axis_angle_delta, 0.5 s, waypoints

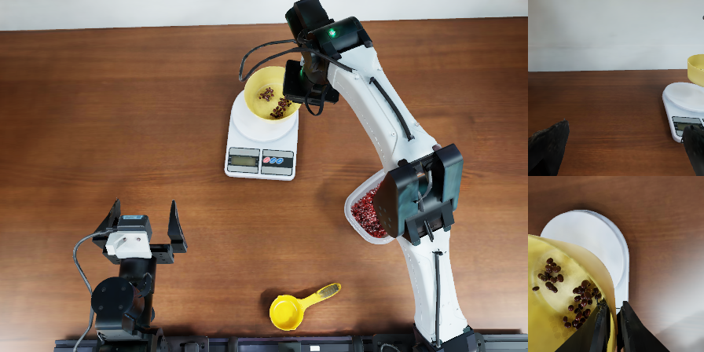R 481 -33 135, 19 15 -97, -10 -98 -17, 4. L 244 246 185, 99 1 -13, 1 -100 0, 95. Camera 41 31 905, 34 2 -94, -1 -100 -2

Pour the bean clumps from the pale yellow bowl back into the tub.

right position: -4.9 -4.6 2.3; rotation: -0.26 -0.32 0.91 46.4; gripper: 0.0
left position: 0.0 0.0 0.0; rotation: 0.20 -0.94 -0.26 0.1
